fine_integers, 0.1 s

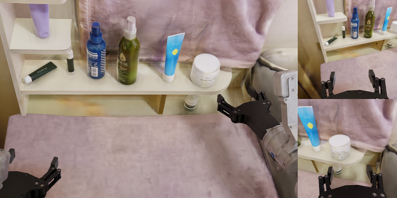R 539 -79 141, 92 30 -26, 31 -95 1, 71. L 357 331 180, 94 -22 -26, -23 -97 2, 71. Camera -5 206 809, 62 -10 -78, -5 -99 9
53861,-7873,14103,-23257,-3735,-17884,7060,35661,33130,17991,23696,-2515,18018,7060

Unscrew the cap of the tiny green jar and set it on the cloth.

54858,-6159,11180,-23152,-3920,-17821,7060,35661,33130,17991,23696,-2515,18018,7060
